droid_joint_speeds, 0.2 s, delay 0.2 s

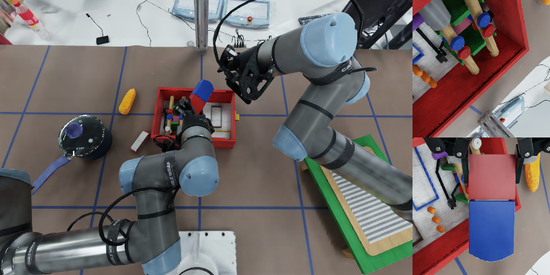R joints 45 -55 106 -67 107 -80, 571 -84 323, 43 45 -78, 34 72 61, 31. L joints -16 -137 -101 -83 -45 145, 503 12 243, 83 7 -55, 34 72 61, 50. Camera 188 -20 788, 36 -1 -93, 0 -100 1

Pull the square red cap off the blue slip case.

[-0.05, 0.02, -0.09, 0.10, 0.05, 0.03, 0.28, 0.00, 0.00, 0.00, 0.00, 0.00, 0.00, 0.89]
